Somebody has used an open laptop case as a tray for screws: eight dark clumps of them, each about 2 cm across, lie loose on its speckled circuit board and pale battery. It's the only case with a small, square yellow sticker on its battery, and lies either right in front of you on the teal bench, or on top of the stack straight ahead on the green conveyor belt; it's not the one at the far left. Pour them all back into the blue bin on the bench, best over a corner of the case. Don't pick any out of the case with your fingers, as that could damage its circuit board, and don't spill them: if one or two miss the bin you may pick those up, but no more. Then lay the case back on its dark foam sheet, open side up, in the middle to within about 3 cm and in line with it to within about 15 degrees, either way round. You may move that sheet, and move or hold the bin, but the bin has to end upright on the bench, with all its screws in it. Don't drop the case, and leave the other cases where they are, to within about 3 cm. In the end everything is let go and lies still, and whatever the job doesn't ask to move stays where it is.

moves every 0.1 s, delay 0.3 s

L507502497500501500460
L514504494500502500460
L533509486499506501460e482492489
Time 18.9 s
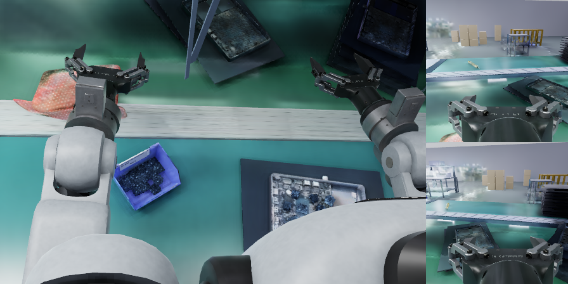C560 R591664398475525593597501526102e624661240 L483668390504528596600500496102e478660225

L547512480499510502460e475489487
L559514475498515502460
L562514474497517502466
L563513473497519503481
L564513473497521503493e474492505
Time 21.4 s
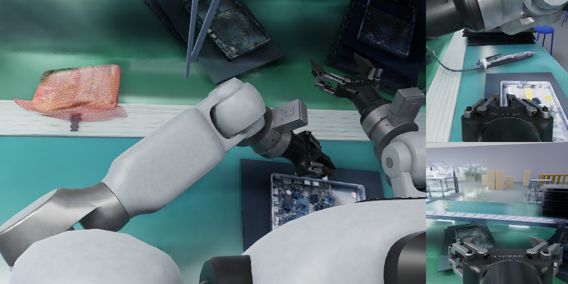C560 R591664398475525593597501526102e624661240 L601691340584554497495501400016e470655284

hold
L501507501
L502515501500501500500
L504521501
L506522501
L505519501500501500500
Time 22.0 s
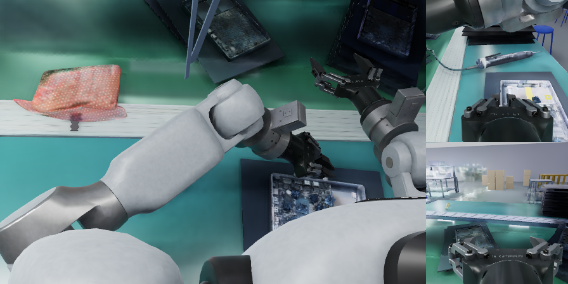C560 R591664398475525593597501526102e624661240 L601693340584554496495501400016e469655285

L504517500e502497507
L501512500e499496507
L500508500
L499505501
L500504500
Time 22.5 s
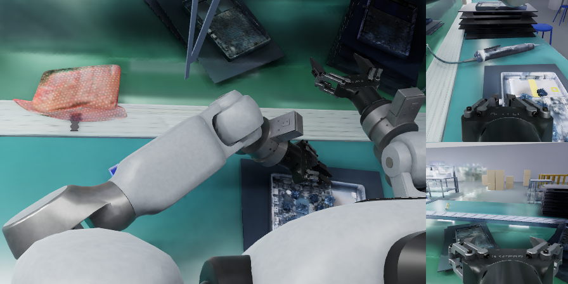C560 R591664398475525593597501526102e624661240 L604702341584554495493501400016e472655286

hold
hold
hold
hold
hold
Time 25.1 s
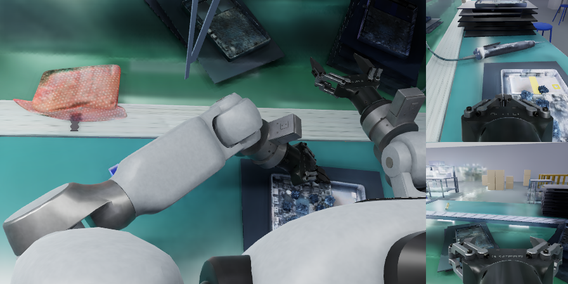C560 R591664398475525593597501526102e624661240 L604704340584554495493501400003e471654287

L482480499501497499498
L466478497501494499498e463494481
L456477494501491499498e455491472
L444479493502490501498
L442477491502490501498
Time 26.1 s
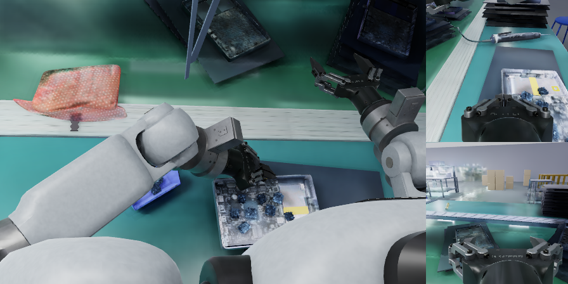C560 R591664398475525593597501526102e624661240 L567695337579560514516502401003e441645265

L440478500503493506498
L441478502503495507498
L440478504502495508498
L440478509502496508498
L440479511502497509498
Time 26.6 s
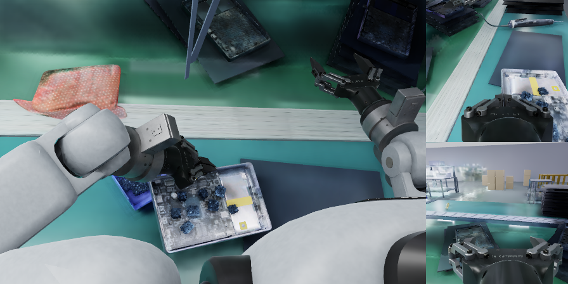C560 R591664398475525593597501526102e624661240 L534687336568568527530507405003e422624250

L439481516503497509498
L441482519503498509498e486429506
L441486524502499509498
L441487529502499508498
L451490530502499505498
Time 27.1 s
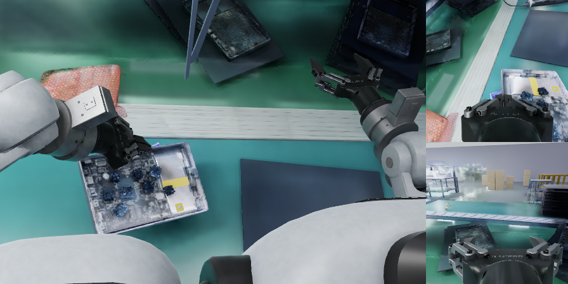C560 R591664398475525593597501526102e624661240 L503679341555577533535515408003e410595246

L459493529502499504498
L475495522
L485494516
L495495509
L499495505
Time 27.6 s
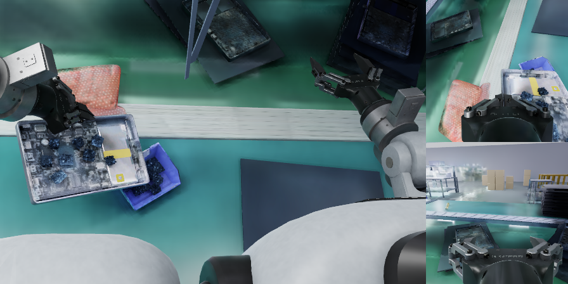C560 R591664398475525593597501526102e624661240 L478676352546582535535520408003e408583248

L502495502
L502496501
L502496501
L502496501
L502496501
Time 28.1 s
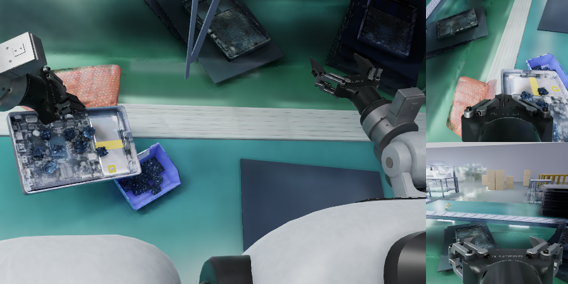C560 R591664398475525593597501526102e624661240 L475676355545582536535521409003e408587248

L501497501
hold
hold
hold
hold
L503498502500503502498
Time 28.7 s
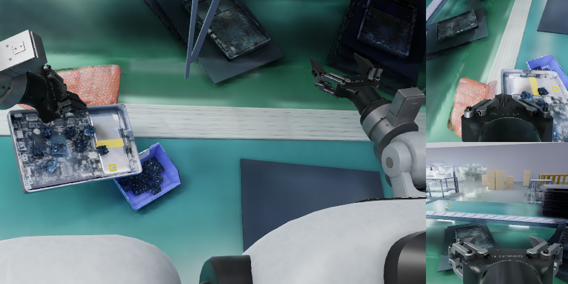C560 R591664398475525593597501526102e624661240 L475675356546581536535521409003e409589248

L506497505501506504498
L512495509502509506498
L514496509502512509498
L517494510502512507498
L516495509502511505498
L513497508502510504498
L512498507501510503498
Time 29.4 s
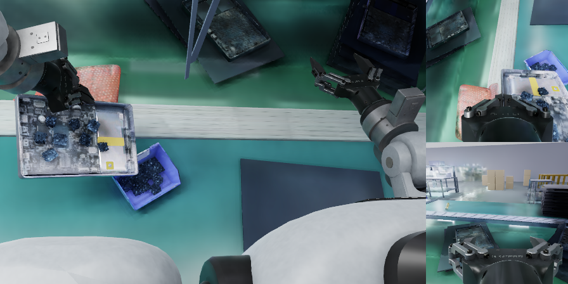C560 R591664398475525593597501526102e624661240 L479673358541586531518526405003e411601253

L511498506501509503498
L510498506502508502498
L509498504502508502498
L507499503501507502498
L507499503501505502498e500495511
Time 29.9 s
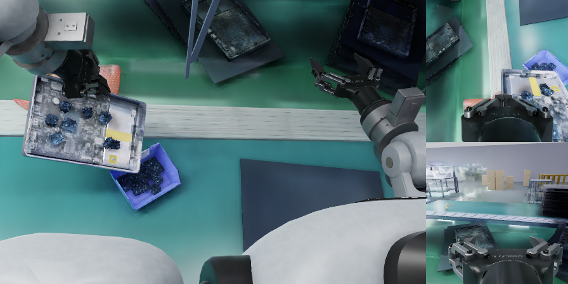C560 R591664398475525593597501526102e624661240 L485671362541588526499529404003e414609262

L506499503501504502498e499492510
L505498501502504503498
L505498501502503503498
L505498498502502503498
L505498498503501503498
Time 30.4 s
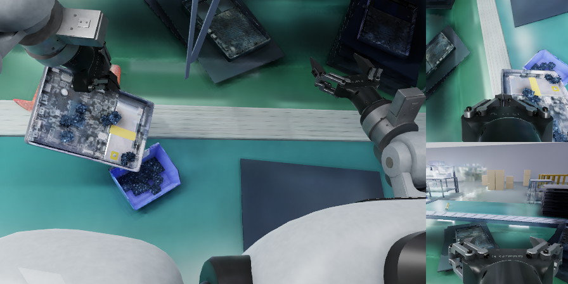C560 R591664398475525593597501526102e624661240 L489670363540588524488531406003e415609267

L505495499505501502498e494487495
L505493500508501500498e492484490
L505492498510502500498
L507492494510503499498
L510490491512506500498
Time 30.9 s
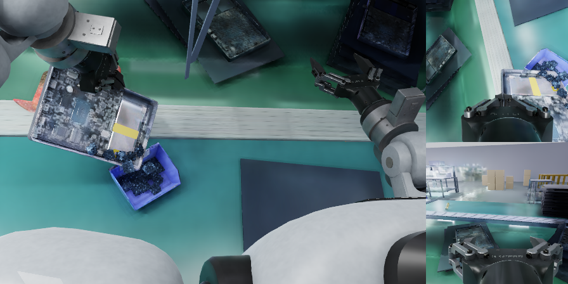C560 R591664398475525593597501526102e624661240 L491668363537588529484537408003e414606266

L510489490514509502498
L515489486516513503498
L518488484517515504498
L518488478520517503498
L518489474522518502498
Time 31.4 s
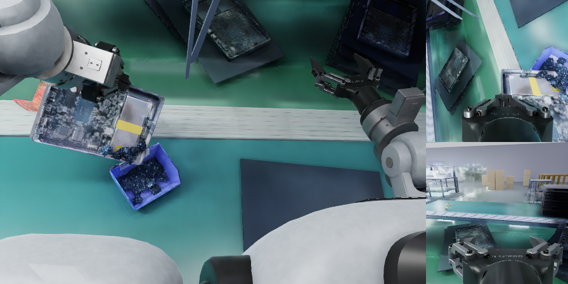C560 R591664398475525593597501526102e624661240 L494663361540580544475556421003e410594256

L514495468520517503498
L515496467520515503498
L513499466520513503498
L512501466520512504498
L509503466520512504498
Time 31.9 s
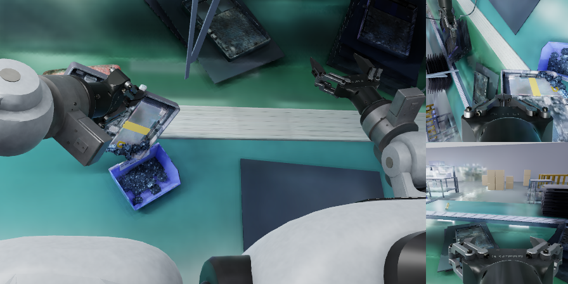C560 R591664398475525593597501526102e624661240 L501656352551562560453578458003e409568246

L507503467520512503498
L502506468520511501498
L497508470520510501498
L493511473518510501498
L492511475517510500498
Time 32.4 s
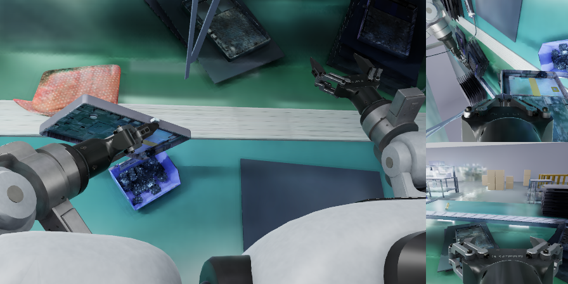C560 R591664398475525593597501526102e624661240 L507655336562541567443582503003e411556247

L492509483512507500498
L493508489508505500498
L497503495504503500498
L499502497
L501500498
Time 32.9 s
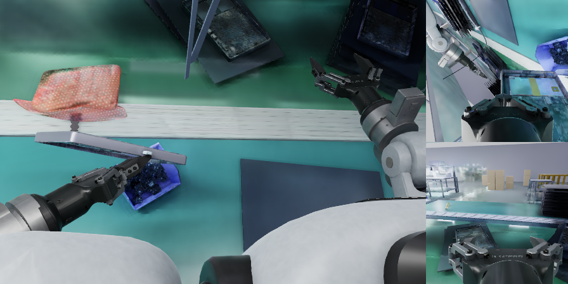C560 R591664398475525593597501526102e624661240 L504659325572522566445576535003e409562249

L501500498
L502500498
L502500498
L502500499
L501499499
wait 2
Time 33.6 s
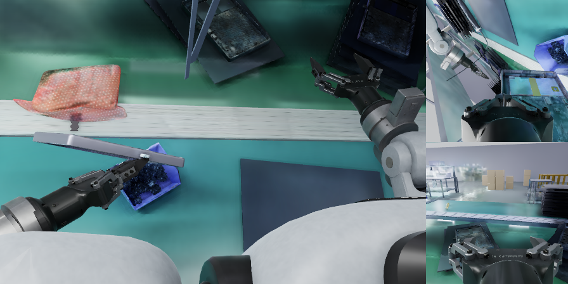C560 R591664398475525593597501526102e624661240 L504659324573521565446575537003e409564249

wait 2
L505497494498499497498
L510495489495499495498
L528496485486499490498
L543496484480499487498
L560499490476499485498
L568503499473499484498
L571506507473499485498
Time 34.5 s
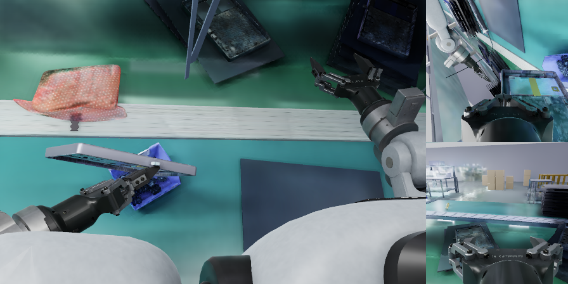C560 R591664398475525593597501526102e624661240 L511659320574523563453584525003e409566249

L569509512473499486498
L567511516472499487498
L565514518472499489498
L561517520472499491498
L559519521471499491498
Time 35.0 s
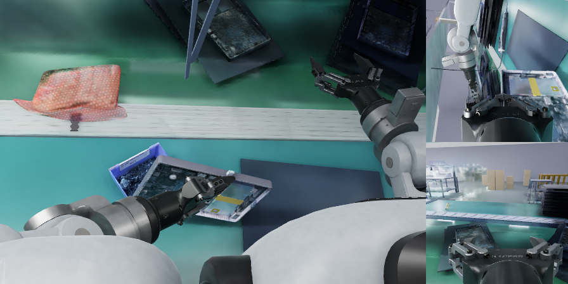C560 R591664398475525593597501526102e624661240 L544665321579533552476594477003e411595250

L556522523471498493498
L553525523471497495498e556562532
L550526522470497496498e558551532
L547527521469497497498
L543529522469497499498
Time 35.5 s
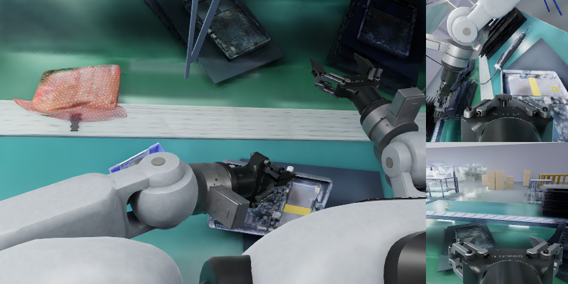C560 R591664398475525593597501526102e624661240 L574675330583544534491571430003e430634263

L541531520469497500498
L534531517472498502498
L527531514475498503498
L515524510483498502498
L507517505489499501498
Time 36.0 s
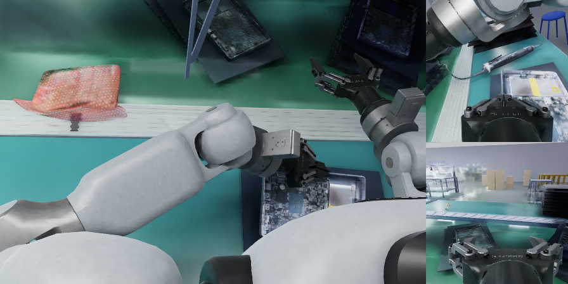C560 R591664398475525593597501526102e624661240 L598688338584553510497523403003e457652279

L502514501495500501498
L503510500
L502509499
L502509498
L503508498
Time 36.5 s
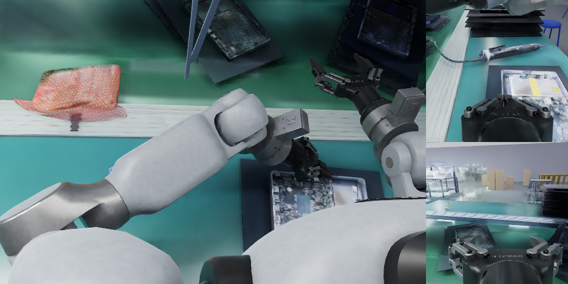C560 R591664398475525593597501526102e624661240 L603699342582558500499501400003e469654287

L503507498e499498504
L502505497e498497505
L501504497
L501503497
L501502498
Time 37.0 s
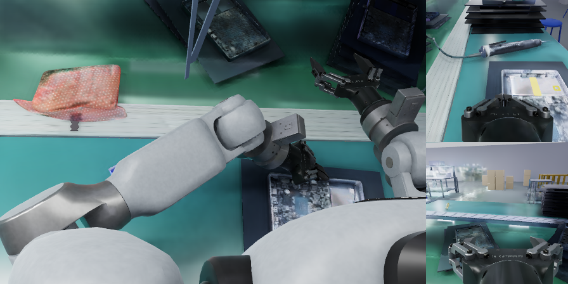C560 R591664398475525593597501526102e624661240 L603703342582557500499501400003e469654287

L501502498
L501502497
L501502497
L501502498
L501502498
L501502498
L500502498
L500502498
L501502498
L501502498
L501502498
L500502498499501500514
L500501498499501500508
L501499498499500500511
L501496498500500499505
L499489498
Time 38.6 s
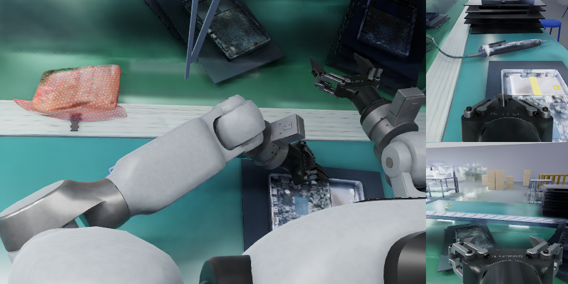C560 R591664398475525593597501526102e624661240 L603704342582557500499501400007e469653287

L497482500
L491473501500500500521e486491507
L486467502500501500521e482489508
L488471503501501500535
L493477500501500499524
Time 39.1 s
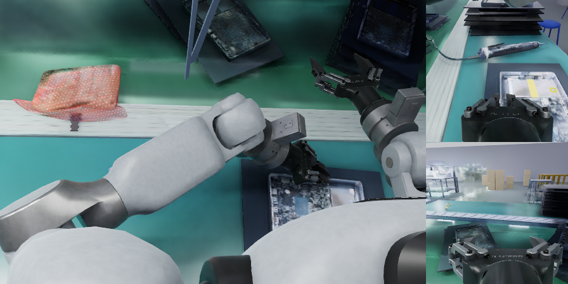C560 R591664398475525593597501526102e624661240 L602700341582557499499500400017e468653287

L497487499500500499515
L498494500
L499498500
hold
hold
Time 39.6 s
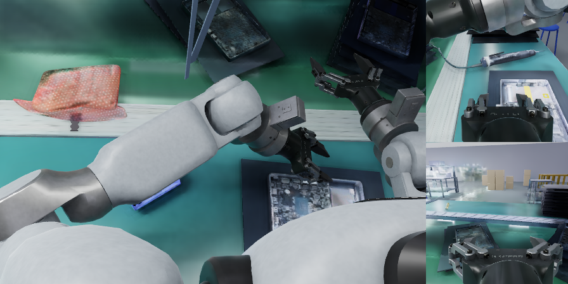C560 R591664398475525593597501526102e624661240 L598690342582557500499501400055e462650289

hold
hold
hold
hold
hold
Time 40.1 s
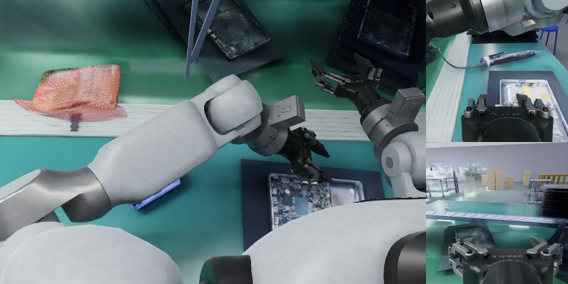C560 R591664398475525593597501526102e624661240 L598690341582557499499501400055e462650289

hold
hold
hold
hold
hold
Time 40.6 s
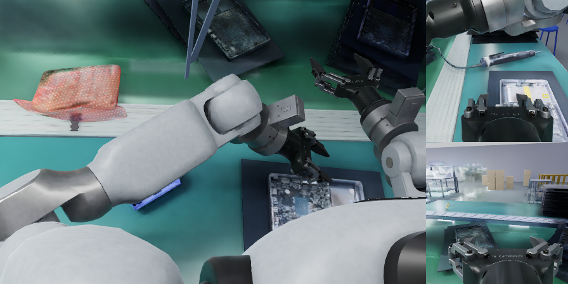C560 R591664398475525593597501526102e624661240 L598689342582557499499501400055e462650289

hold
hold
hold
hold
hold
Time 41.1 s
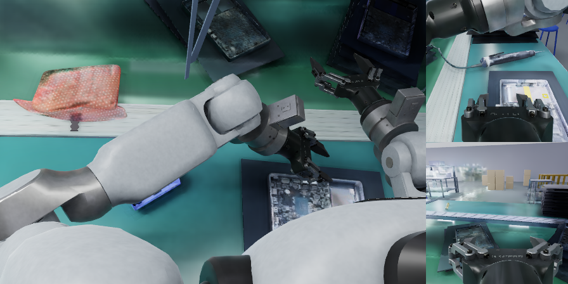C560 R591664398475525593597501526102e624661240 L598689342582557499499501400055e462650289

done
